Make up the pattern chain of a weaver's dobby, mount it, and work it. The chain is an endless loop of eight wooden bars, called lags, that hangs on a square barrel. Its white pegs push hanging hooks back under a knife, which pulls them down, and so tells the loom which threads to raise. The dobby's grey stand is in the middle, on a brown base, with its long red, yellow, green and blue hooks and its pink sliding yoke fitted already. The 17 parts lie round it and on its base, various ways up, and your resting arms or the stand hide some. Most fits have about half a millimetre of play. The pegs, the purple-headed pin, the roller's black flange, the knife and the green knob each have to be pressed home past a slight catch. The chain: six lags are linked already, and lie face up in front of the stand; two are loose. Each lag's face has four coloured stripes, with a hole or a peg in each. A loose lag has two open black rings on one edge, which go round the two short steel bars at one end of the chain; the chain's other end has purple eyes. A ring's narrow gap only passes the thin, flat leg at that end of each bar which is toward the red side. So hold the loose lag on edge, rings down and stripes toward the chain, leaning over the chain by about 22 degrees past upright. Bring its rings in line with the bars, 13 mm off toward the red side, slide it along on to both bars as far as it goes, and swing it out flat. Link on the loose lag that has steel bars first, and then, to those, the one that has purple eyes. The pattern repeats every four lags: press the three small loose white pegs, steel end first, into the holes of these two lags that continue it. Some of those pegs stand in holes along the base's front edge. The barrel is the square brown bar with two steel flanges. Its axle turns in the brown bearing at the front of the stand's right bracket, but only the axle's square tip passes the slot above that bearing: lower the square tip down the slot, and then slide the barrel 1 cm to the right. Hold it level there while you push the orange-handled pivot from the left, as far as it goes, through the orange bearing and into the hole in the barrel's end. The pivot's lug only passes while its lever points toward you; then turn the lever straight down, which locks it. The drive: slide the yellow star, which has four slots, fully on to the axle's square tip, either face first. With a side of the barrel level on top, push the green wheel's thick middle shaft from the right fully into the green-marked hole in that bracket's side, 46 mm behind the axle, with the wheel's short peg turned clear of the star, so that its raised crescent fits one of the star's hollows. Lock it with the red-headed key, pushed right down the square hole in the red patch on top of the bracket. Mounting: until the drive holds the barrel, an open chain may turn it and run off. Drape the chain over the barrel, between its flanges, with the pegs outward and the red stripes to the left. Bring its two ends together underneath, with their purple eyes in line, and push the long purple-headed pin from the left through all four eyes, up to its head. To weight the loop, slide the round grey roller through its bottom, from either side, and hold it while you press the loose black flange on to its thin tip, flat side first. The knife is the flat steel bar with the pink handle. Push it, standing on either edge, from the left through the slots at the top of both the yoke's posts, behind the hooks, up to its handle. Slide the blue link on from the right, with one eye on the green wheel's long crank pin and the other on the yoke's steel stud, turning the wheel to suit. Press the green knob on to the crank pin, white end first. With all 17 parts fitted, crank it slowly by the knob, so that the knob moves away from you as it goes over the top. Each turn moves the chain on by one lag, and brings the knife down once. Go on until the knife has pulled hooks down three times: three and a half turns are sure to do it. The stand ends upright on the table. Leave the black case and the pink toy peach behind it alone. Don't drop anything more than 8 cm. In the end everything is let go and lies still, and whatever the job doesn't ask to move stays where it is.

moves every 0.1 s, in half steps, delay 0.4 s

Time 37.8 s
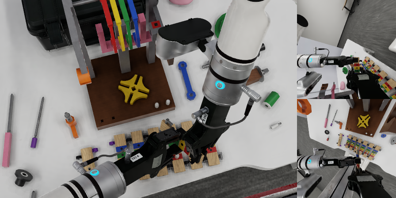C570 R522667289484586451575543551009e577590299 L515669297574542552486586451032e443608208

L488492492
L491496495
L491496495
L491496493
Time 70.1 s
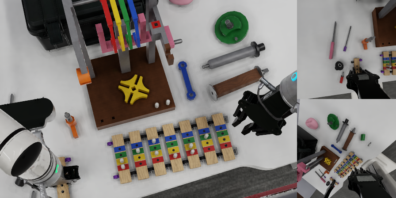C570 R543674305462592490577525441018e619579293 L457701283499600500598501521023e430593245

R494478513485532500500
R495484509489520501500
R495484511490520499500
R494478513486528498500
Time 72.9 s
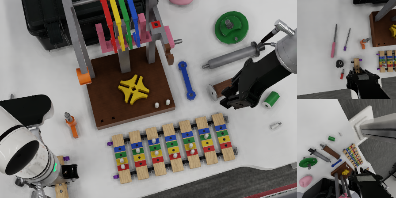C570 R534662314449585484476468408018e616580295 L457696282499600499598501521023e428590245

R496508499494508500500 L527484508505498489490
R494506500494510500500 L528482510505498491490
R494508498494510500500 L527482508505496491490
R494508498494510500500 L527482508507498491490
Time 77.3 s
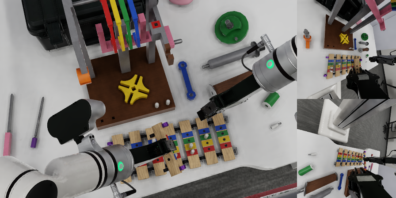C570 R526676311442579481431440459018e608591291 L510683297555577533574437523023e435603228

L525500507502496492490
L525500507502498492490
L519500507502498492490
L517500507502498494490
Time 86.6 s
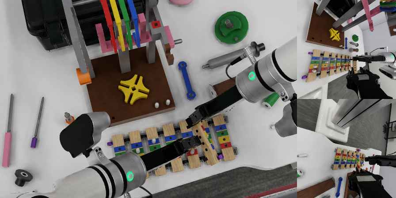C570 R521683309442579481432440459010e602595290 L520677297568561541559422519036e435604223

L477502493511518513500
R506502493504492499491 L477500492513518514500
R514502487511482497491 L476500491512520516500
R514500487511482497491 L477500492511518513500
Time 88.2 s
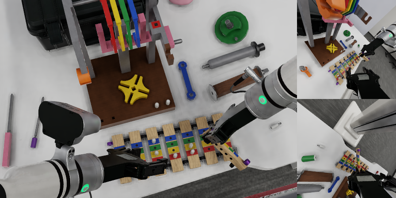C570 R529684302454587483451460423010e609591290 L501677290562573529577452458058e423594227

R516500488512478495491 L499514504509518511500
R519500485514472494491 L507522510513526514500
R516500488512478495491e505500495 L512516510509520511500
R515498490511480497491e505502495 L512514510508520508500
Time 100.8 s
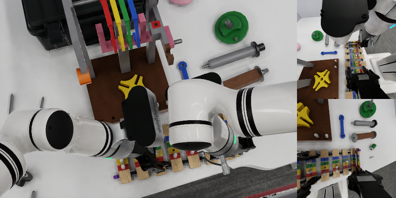C570 R546698298537592508590462521010e560593292 L507699299549586512523500403058e443596253

R508500500491500533491
R509500498490502537491
R509500498489502539491
R509500498489502539491
R507500498491504533491 L498490499
R507500498492504527491e583500478 L498478499
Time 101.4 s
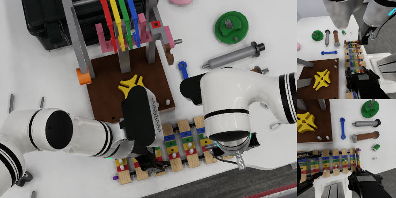C570 R545698299521598505595479523010e574592297 L506699299549586512523500403058e443596253

R507502496493502525491e572502474 L498472501
R510502494494504513491 L498482499
R510502494494504515491 L498482499
R505500495493502523491 L500476500
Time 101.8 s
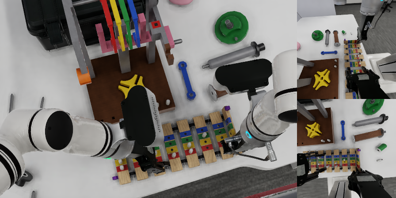C570 R545698299495600499597505524010e595589298 L506697299549586512523500403058e442596253

R514502496492504523491 L499474502
R513504497492506523491 L500488500
R511504497491506524491
R512502495494506513514
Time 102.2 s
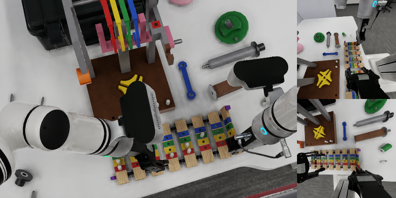C570 R545698299481598496595520525010e605589294 L506693299549586512523500403058e438593253

R509502496495506503510
R502500494498500499508
R502500494
R500500494
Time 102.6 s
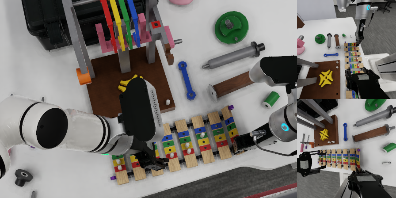C570 R546698300465593492590536523010e613588290 L506690299549586512523500403058e437591254

R502500494
R502500494
R502500492
R508494494
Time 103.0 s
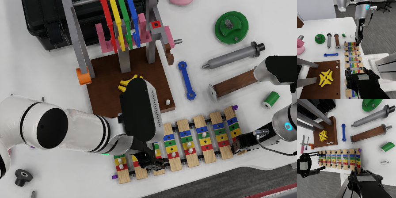C570 R547698300464593492590537522019e614587290 L506690299549586512523500403058e437591254

R516488496
R519488497
R519490497
R516490496
R516490496
R510494494
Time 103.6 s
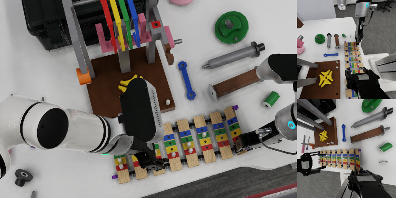C570 R548697300464593492590537522019e616586290 L506690299549586512523500403058e437591254

R510494494
R510494493
R512494495
R510494494
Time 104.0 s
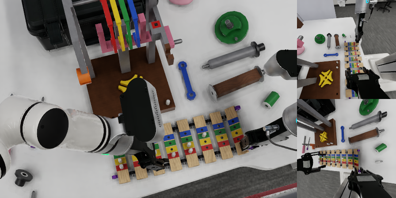C570 R550695301464593492590537522019e618584290 L506690299549586512523500403058e437591254

R510494494
R510496493
R510496493
R508496494
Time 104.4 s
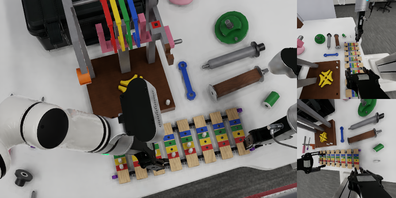C570 R552694301464593492590537522019e619583290 L506690299549586512523500403058e437591254

R508496494
R506496493
R507496491
R508496494e507502490
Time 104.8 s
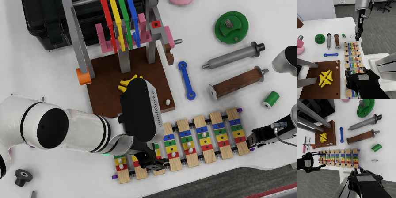C570 R553693301464593492590537522019e620582290 L506690299549586512523500403058e437591254

R508496494
R508498492
R507498490
R508496494
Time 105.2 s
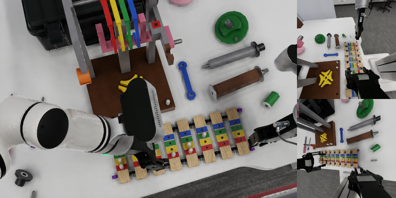C570 R554692302464593492590537522019e621581289 L506690299549586512523500403058e437591254

R506496493
R504498493
R505500491
R503500490
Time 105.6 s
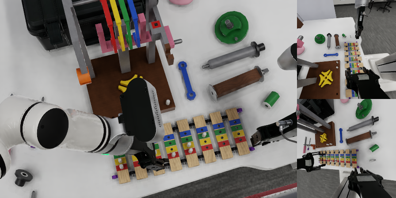C570 R555691302464593492590537522019e622581288 L506690299549586512523500403058e437591254

R502500492
R502500492
R502500492
R502500492
R502500492
R504502493
R504502493
R502500494
R502500494
R502500494
R501500496
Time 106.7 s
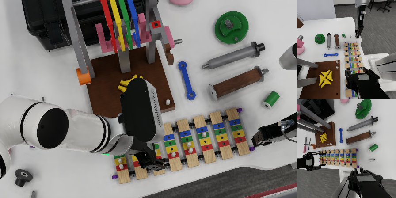C570 R555691302464593492590537522019e622581288 L506690299549586512523500403058e437591254

R503502497
R503502497
R501500496
R499500496
R501500496
R502500494
R500500494
R501500496
R501500496
R501500496
R501500496
R506500500495512496500 L500496500508510500460
R511500505492524492500 L502492499517520499460
R514500510493532488500 L503490497521526498470
R511500511493534488500 L501488496523526498490
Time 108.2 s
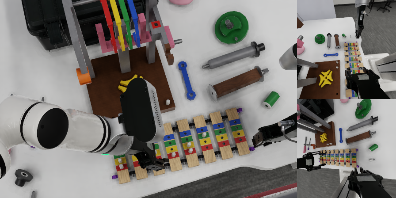C570 R555691302464593492590537522019e622581288 L506690299549586512523500403058e437591254

R512500510493532488500 L502488499524526496500
R512500510493534488500 L501488498525528499500
R510498509493534488500 L502488499524526496500
R512500508491534487500 L503486497526528497500
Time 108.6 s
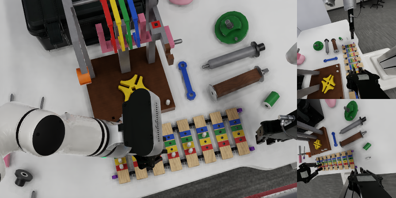C570 R558691303469595494595532502019e622581289 L507689299552584515507513401019e435592252

R510500509491534487500 L503488497523524498500
R512500510493534488500 L502486499525526499500
R512500510495534488500e493516496 L504486499525526499500
R512500508497532489500e493516494 L502488499525522499500
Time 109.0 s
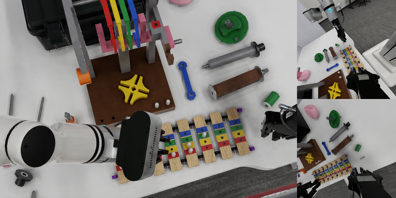C570 R561691306476597496594522475019e621581290 L508686298557580518486531406018e432593248

R508502500498522493500 L502492501517512499500e496512476
R508502500497518495500 L498494499515510500500
R508500502498524493500 L502492499518516501500
R510500503498524493500 L503492497517516499500
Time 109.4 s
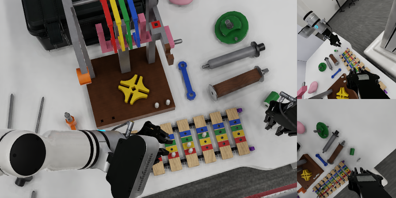C570 R563690309484599498586513451019e618583290 L509684298561576521468548418018e431594244

R506500502498520493500 L502490501517512499500
R505500504498520493500 L503494497515510500500
R505500504499516496500 L503494497513512499500
R505500504499516496500 L500494500512510501500
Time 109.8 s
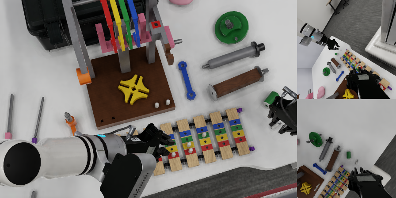C570 R565691310488599499577509437019e617584290 L510683298563574524459558430018e430596240

R504502499499512496500 L500496500506506500500
R502502499499508496500 L501496498508508500500
R502500501499510498500 L499498498508506500500
R503500503499512498500 L501496498509506498500
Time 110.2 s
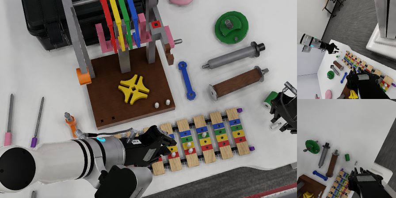C570 R566690312492600500568506427019e616585290 L510681297566571526454565440018e430597237

R506500502499514496500 L502494501509508498500
R504500501499512496500 L502496499508508500500
R504500501499512496500 L503496497508506500500
R502500501499508498500 L502496499504504499500
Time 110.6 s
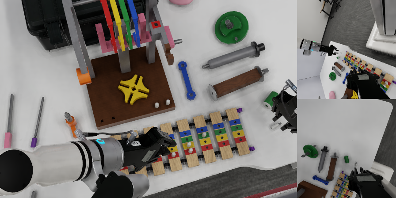C570 R567691312494600501562504422019e615586291 L510681297567569527450569447018e430597235

R502500499499506498500 L502496501506504500500
R502500499499510498500 L502496501508506500500
R504500501497512495500 L502494499509508498500
R504500501497512495500 L502494499509508498500
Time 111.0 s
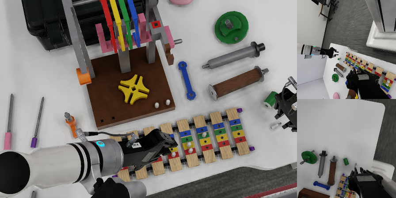C570 R568691313497600501555503416019e614587291 L511680297568568528447572454018e430598234

R502500501499510498500e495510495 L501498498504504499500
Re498510493
R502502494
R502502492
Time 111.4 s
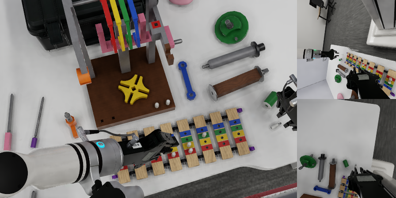C570 R569691314499600500549501413019e613587291 L511679297569566529445574462018e430599233

R502502494
R502500494
R502500494
R502502494
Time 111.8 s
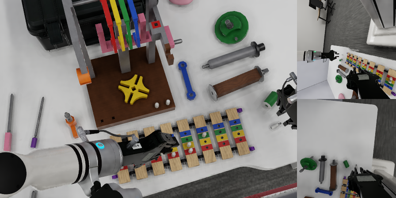C570 R569690314500600501546501411019e612588291 L511679297570566529445575464018e431599232

R501502496
R501502496
R502500494
R500500494
R502500494
R503502497
R501502496
R501500496
R500500494
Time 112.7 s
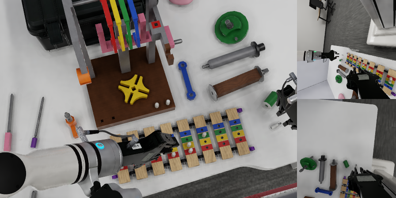C570 R569690314500600501546501411019e612588291 L511679297570565529445575464018e431599232

R501500496
R501500496
R501500496
R501500496
R501500496
R501500496
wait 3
R502508501
R504516501500498500500
R504520501
R504518499500498500500
R504516501
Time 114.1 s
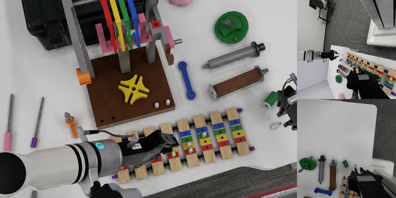C570 R569691314500600500546500411019e612588291 L511679297570565529445575464018e431599232

R504516501500496500500
R502510501
R502508499
R502510499
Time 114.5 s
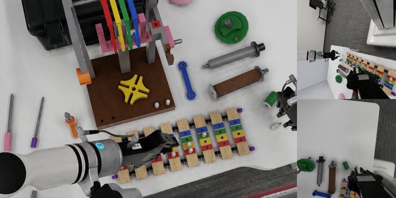C570 R570694314500600500547500412019e612589290 L511679297570565529445575464018e431599232

R502512499
R500510500
R500510500
R500508500
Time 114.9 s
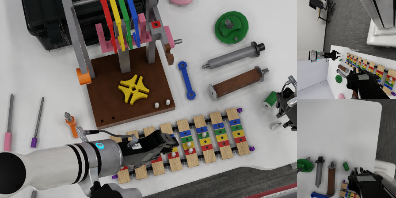C570 R570696315500600500548500412019e611590290 L511679297570565529445575464018e431599232

R500508500
R502508501
R502506499
R501504498
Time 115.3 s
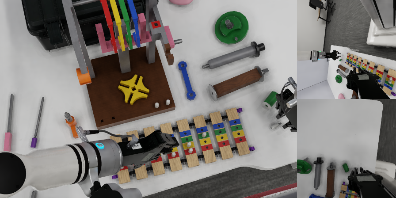C570 R571697315500600500548500412019e611591290 L511679297570565529445575464018e431599232

R501506498
R500508500
R500508500
R499508498
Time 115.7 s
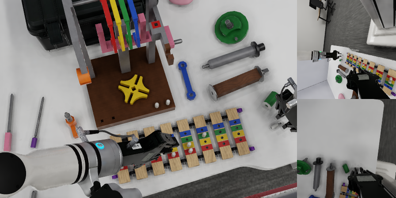C570 R571698315500600500548500412019e610591289 L511679297570565529445575464018e431599232

R499508498
R500508500
R502506501
R501504498
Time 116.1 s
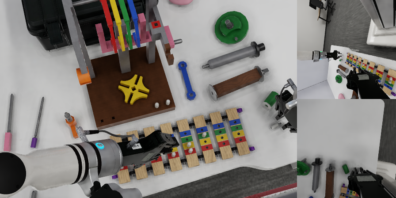C570 R571700315500600500548500412019e610591289 L511679297570565529445575464018e431599232

hold
hold
hold
R500504500
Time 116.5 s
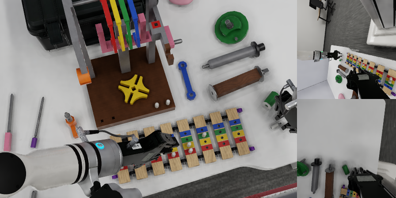C570 R571701315500600500548500412019e609592289 L511679297570565529445575464018e431599232

R500506500
R500504500
R498504499
R500506500
R500504500
R500504500
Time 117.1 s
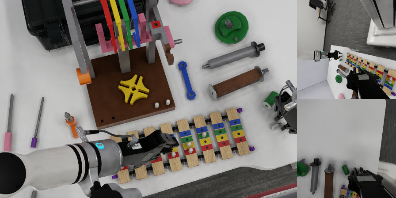C570 R571701315500600500548500412019e609592289 L511679297570565529445575464018e431599232

R500506500
R500504500
R500500500
hold
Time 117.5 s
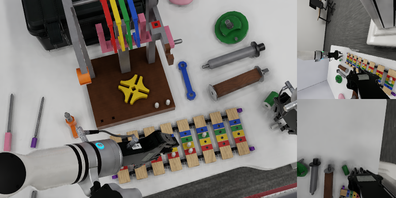C570 R571702315500600500548500412019e609593289 L511679297570565529445575464018e431599232

R500498500
R500496500
hold
R506498502500500500491
R506500502501500498491
R504500501501500498493
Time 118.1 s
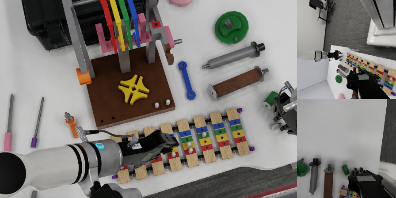C570 R571702315500600500548500412019e609593289 L511679297570565529445575464018e431599232

hold
hold
R499502502
hold
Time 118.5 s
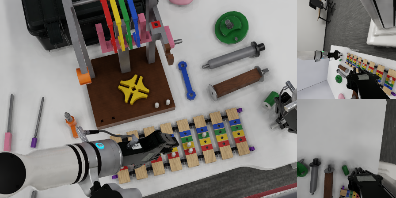C570 R571702315500600500548500412011e609592289 L511679297570565529445575464018e431599232

hold
R499500502500498500491
R499500502500498500491
hold
hold
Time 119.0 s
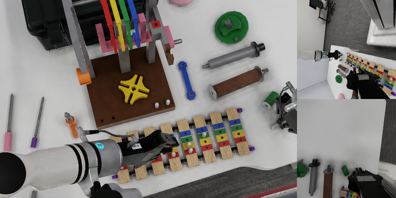C570 R572702315501600500548500412009e609593289 L511679297570565529445575464018e431599232

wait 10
R498464499499502502498
R496430499
R492444498499508502498
R487476494497512503498
R476490489496512507498
